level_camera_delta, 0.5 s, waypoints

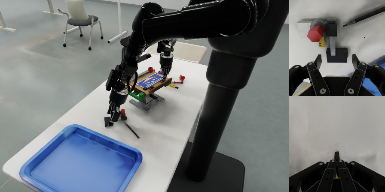R 123 655 1037, -3 100 3, 59 -1 81, 0. L -155 649 689, -35 93 -6, 21 1 -98, 72. Camera 677, 0 60 80, 100 -1 0

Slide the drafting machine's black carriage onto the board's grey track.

R502507496500500500500 L499507499499500499435
